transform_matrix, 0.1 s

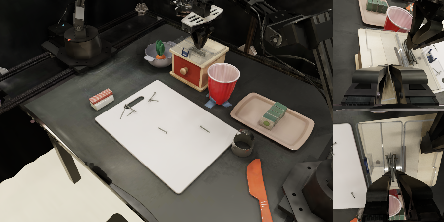R 181 57 136, -1 7 -100, 100 -8 -1, 7. L 242 98 124, -42 -70 -58, -90 25 35, 0. Camera -473 -381 619, 52 47 -71, 67 -75 0
right matrix: 0.080 0.997 -0.009 0.181 0.995 -0.079 0.068 0.057 0.067 -0.014 -0.998 0.136; gripper: 0.007
left matrix: 0.098 -0.901 -0.423 0.242 -0.672 0.254 -0.695 0.098 0.734 0.353 -0.581 0.124; gripper: 0.000

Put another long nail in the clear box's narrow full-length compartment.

right matrix: 0.083 0.997 -0.003 0.179 0.993 -0.083 0.083 0.060 0.082 -0.010 -0.997 0.161; gripper: 0.006
left matrix: 0.096 -0.896 -0.434 0.239 -0.685 0.257 -0.682 0.099 0.722 0.363 -0.589 0.117
